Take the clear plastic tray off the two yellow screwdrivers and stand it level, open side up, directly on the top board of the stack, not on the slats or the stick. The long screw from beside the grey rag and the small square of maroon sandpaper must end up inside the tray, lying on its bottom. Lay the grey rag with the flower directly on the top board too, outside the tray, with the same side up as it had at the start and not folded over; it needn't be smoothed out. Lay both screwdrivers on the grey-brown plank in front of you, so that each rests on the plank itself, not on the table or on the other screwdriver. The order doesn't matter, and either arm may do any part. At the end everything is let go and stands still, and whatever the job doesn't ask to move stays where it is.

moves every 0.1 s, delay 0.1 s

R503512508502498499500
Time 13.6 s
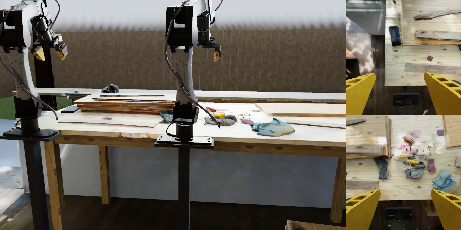C512 R537504561506590543599500485094 L359504586507586550600498490094

R505525516503495498500
R506535519503492497490
R505536517504489496490
R505534517506488496483
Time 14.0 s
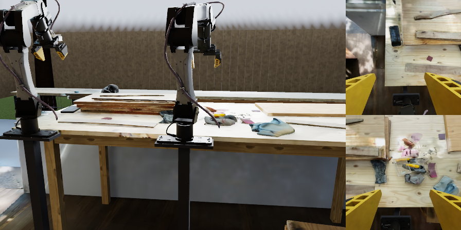C512 R540512567507588546599498489087 L359504586507586550600498490094

R504532517506487496487
R503532517506487496483
R503533518506487496488
R503535518505487496483
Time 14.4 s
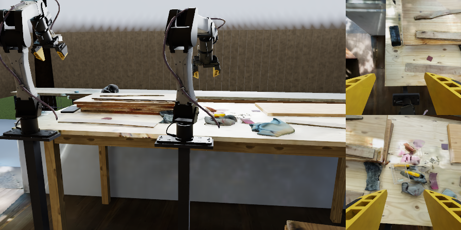C512 R542523575506584554600493499065 L359504586507586550600498490094

R503537519504487497488
R504540520503487497484
R504542519503487497489
R503542518504486497481
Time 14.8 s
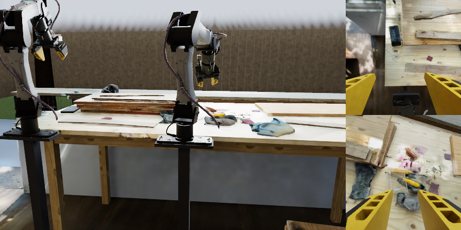C512 R545534583505579561599487509043 L359504586507586550600498490094

R502542518505486496485
R499530510502489498493
R498529506500491500500
R500525508501493500500
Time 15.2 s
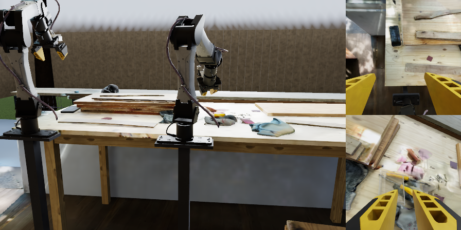C512 R547546589501575566596481520026 L359504586507586550600498490094

R501527508501495500500
R499523503499496501500
R499519501500497501500
R499516501501497500500
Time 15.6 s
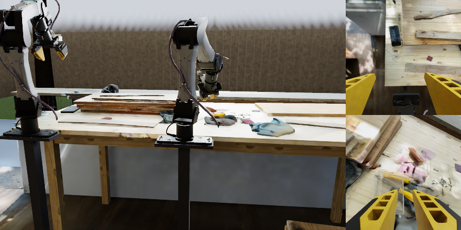C512 R547551592500575567595480523026 L359504586507586550600498490094

R499518500500497501500
R498519498499497501500
R499516499
R498515499
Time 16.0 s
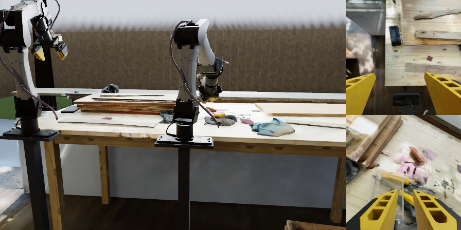C512 R548555593499574567595479524026 L359504586507586550600498490094

R499514499
R499515499
R498512498
R498509498
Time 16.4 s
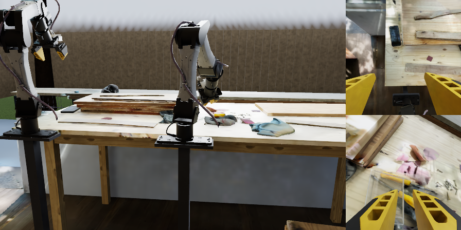C512 R548558593499574567595479524026 L359504586507586550600498490094

R498507498
R498506498
R498506498
R498506498
R499505498
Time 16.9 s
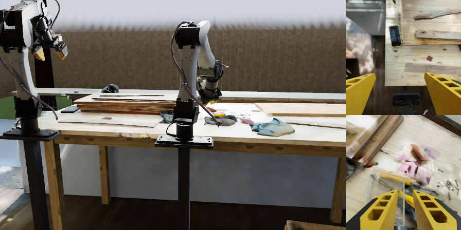C512 R548559593499574567595479525026 L359504586507586550600498490094

R500503499
hold
hold
hold
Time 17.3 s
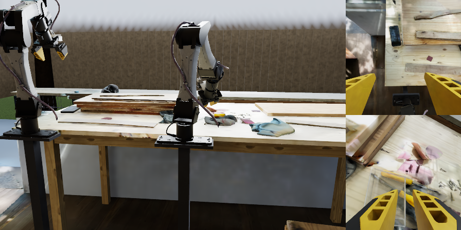C512 R547560593497574567595480525026 L359504586507586550600498490094

hold
R499509499499499503500
R498517498498498505500
R498521499499497506495
R498519502501497506495
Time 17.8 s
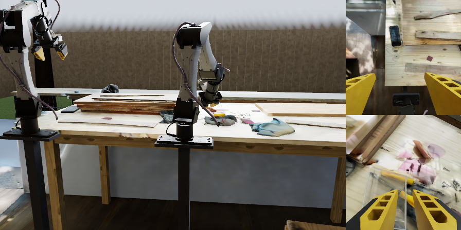C512 R548564593494575566595484527024 L359504586507586550600498490094

R499514505502498504500
R499512505502498502500
R500506505502499501500
R501500504503499500500
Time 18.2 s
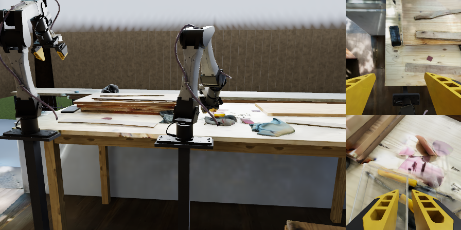C512 R548568594491573568595486528022 L359504586507586550600498490094

R501499502
hold
R499500500500500500477
R499500500500500500477
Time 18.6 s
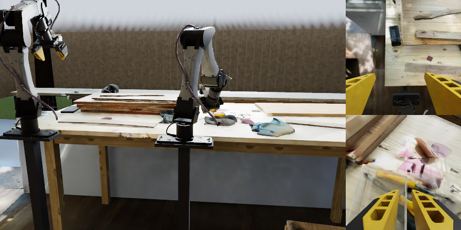C512 R548568595491571570595485528014 L359504586507586550600498490094

R499500500500500500495
hold
hold
hold
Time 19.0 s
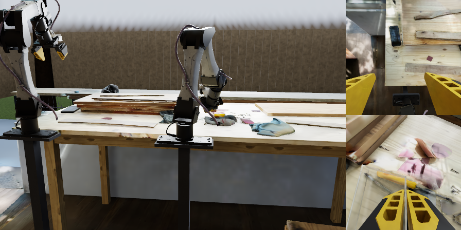C512 R548568595490571570595485528002 L359504586507586550600498490094

R503486505502501498498
R505471509505500496498
R505463508504501497498
R505455507504501497498
R504452506504501497498
R503452505503500498498
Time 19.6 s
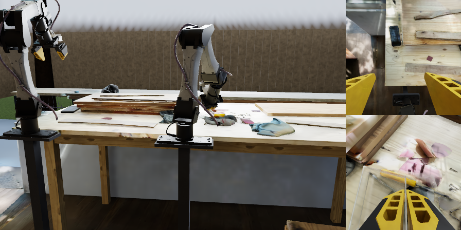C512 R548564594490573567595487528002 L359504586507586550600498490094

R503461506503500498498
R505468509505500497498
R504475509506500497498
R504477507505500497498
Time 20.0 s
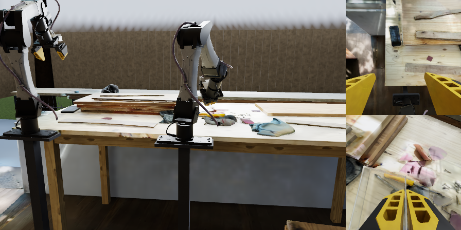C512 R548559593489574566595489529002 L359504586507586550600498490094

R503478507505500497498
R503477508505500497498
R504480507505500497498
R503487505503501498498
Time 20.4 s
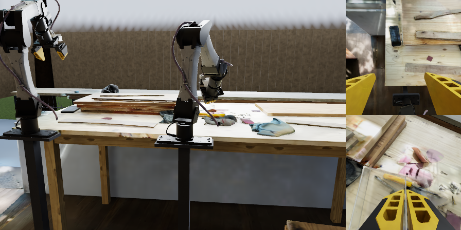C512 R548554595491572569595486528002 L359504586507586550600498490094

R501496501
hold
hold
hold
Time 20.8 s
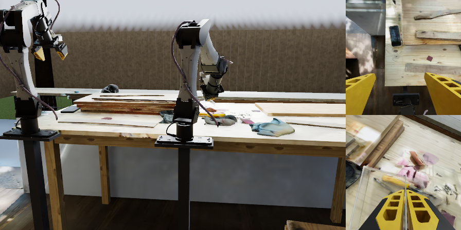C512 R549553595492571569595484528002 L359504586507586550600498490094

hold
R493491510499501501498
R487481519498502502498
R481478530499504503498
R480483534498506504498
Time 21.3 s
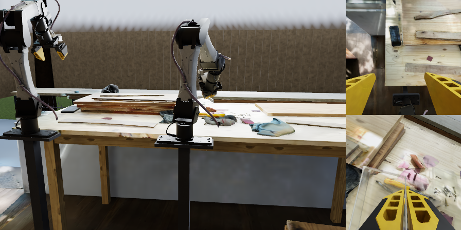C512 R546548599492572569595484528002 L359504586507586550600498490094

R480496533495508506498
R480507533492510507498
R480513534492511507498
R480514535493511507498
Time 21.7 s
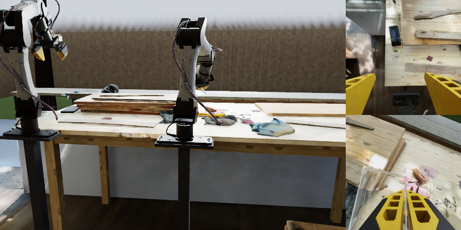C512 R538541611492572569596488525002 L359504586507586550600498490094

R480515535493511507498
R480516535492510506498
R480516535493510506498
R480516536494510506498
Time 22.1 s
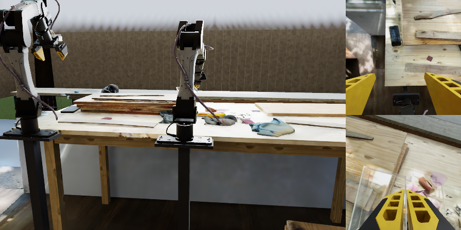C512 R529541624493576565598494518002 L359504586507586550600498490094

R479516536493510506498
R479518536493510505498
R479519537493510505498
R479521536493511505498
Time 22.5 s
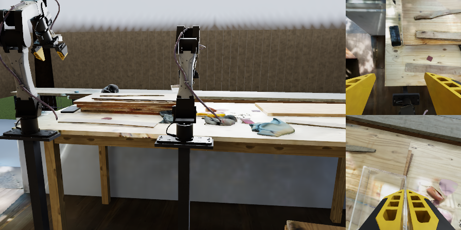C512 R522541635493578562599499512002 L359504586507586550600498490094

R487521525495509504498
R489526521496507504498
R491529518495506503498
R490532519495506502498
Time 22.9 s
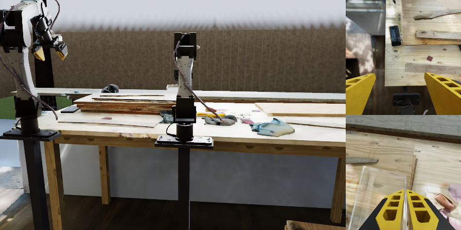C512 R517542643494579561600503506002 L359504586507586550600498490094

R491531512494504502498
R494533506495503501498
R498531504496503501498
R499532503497502500498
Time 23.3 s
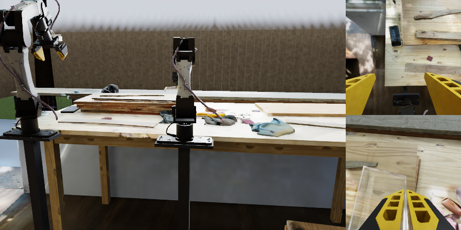C512 R514546647494580560600505503002 L359504586507586550600498490094

R499537501495502500498
R498541499494502500498
R498543498493501500498
R497544497493501500498
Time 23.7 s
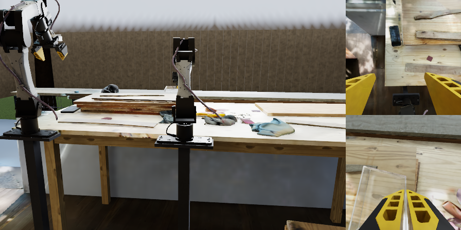C512 R514546649495578562600505503002 L359504586507586550600498490094

R497544497493501500498
R497541497493501500498
R497538496493501500498
R498536496493501500498
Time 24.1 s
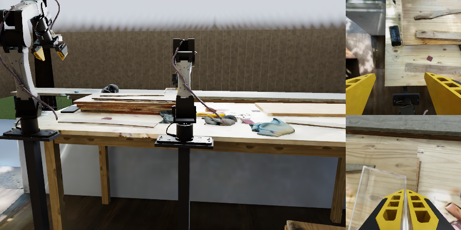C512 R514549649495578562600505503002 L359504586507586550600498490094

R498534496493501500498
R498534496494501500498
R498533497494501500498
R499529496494501500498
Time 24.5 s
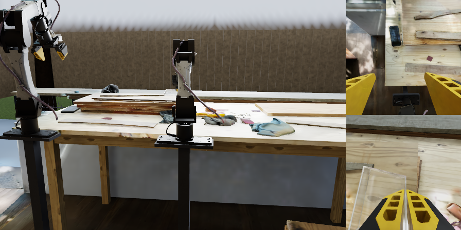C512 R514553649495580560600505502002 L359504586507586550600498490094

R499518497496501500498
R500506498
R500504498
R500504498
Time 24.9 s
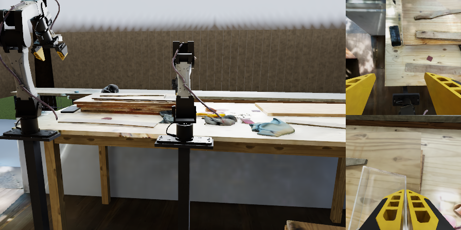C512 R514556649495581558600506501002 L359504586507586550600498490094

R500504498
R501503498
R501503498499500500523
R501503498499500500523
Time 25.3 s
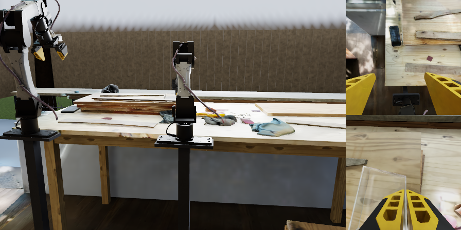C512 R514557648495581558600506501005 L359504586507586550600498490094

R500500500500500500514
R497500500
R497500500
R496500500
R497484506503498501500
R497468512507498501500
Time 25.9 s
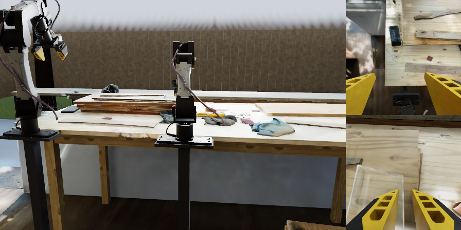C512 R515557648497582558600504499023 L359504586507586550600498490094

R498456514508499501500
R499447515509499500500
R506455500508507499500
R512468485507515499500
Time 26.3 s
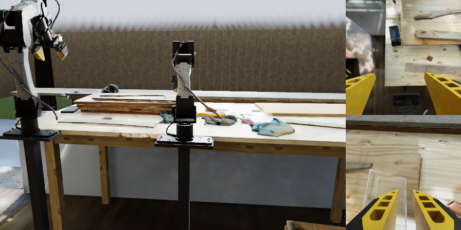C512 R514550649496581559600505500023 L359504586507586550600498490094

R518476470505522499500
R523464467507527498500
R526454469510530497500
R528455469511531496500
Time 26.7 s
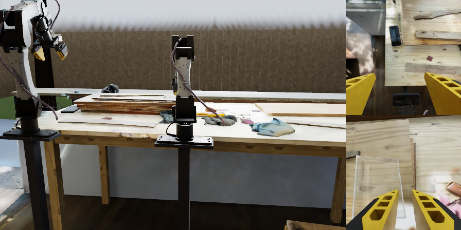C512 R516555638506584554599504484023 L359504586507586550600498490094

R528462468511531496508
R529469467510531496508
R529472468509531496510
R528473468510531496507
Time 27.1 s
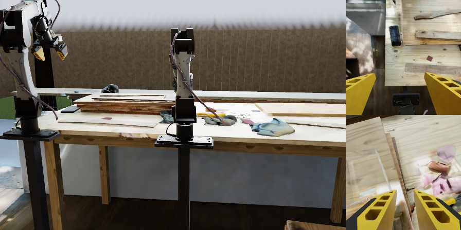C512 R521553625523583551591500459032 L359504586507586550600498490094

R528473468511531495509
R527474466510531495506
R527475467510531495509
R527476467510531495506
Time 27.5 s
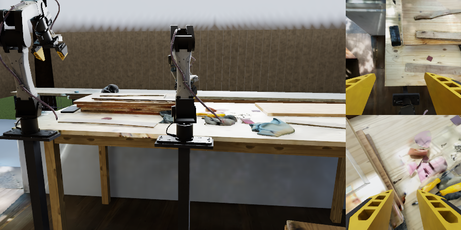C512 R527555613538583542577497437043 L359504586507586550600498490094

R527477467511530495509
R527477467512530495506
R527477467512530494509
R527478467511530494506
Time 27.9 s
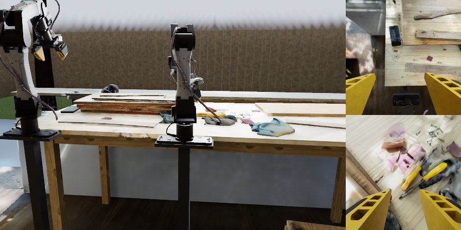C512 R533557598551582527556493417056 L359504586507586550600498490094

R527479467511531494509
R527481467512530493506
R527482469513531493509
R529482469512531493506
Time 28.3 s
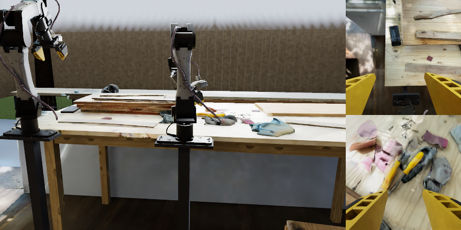C512 R536559586558580514536490407065 L359504586507586550600498490094

R528484471513530492508
R526487473513529492505
R524490476512525492500
R522492481511521493500
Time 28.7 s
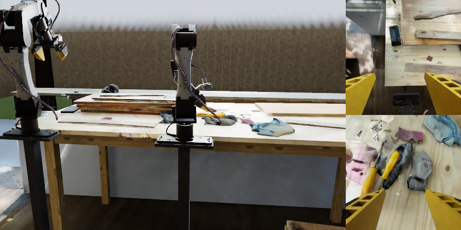C512 R541561575562578498509490401074 L359504586507586550600498490094

R520493484510516493500
R516490491509511493500
R515490496508509493500
R514489499508508494500
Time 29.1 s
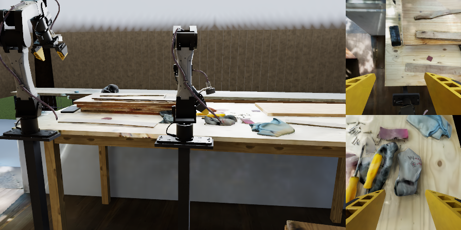C512 R544564568563577490495491401074 L359504586507586550600498490094

R514492499508507494500
R514493499507506494500
R513493500506505494500
R513493501506505494500
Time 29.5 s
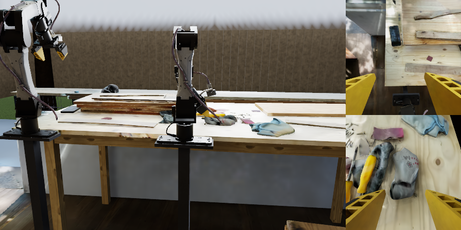C512 R545566566563577488490493401074 L359504586507586550600498490094

R513494501506505494500
R513494502506505494500
R512492503505504494500
R511491504505503494500
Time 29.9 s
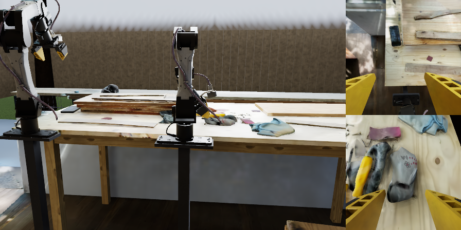C512 R545567565563577487487494401074 L359504586507586550600498490094

R511491504504503494500
R511491504504503494500
R511490505504502494500
R509491505504502495500
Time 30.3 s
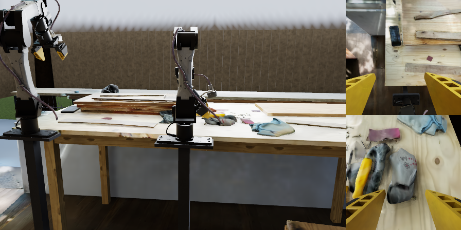C512 R546567564564576487485495401074 L359504586507586550600498490094

R506493505503501497500
R503494505503501498500
R502495505
R501496505
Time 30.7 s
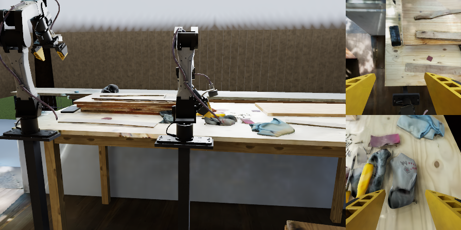C512 R548566565566574487484497401074 L359504586507586550600498490094

R500497503
R500498502
R499498501
hold
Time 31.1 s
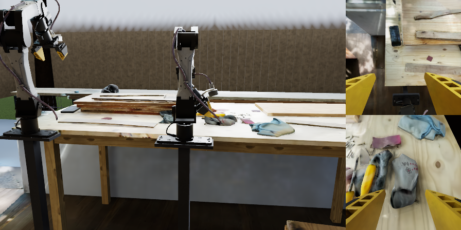C512 R548566566566574488484498401074 L359504586507586550600498490094

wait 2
R501509495497500501500
R503518491494501501500
R503525492495501501500
R502531493495500501500
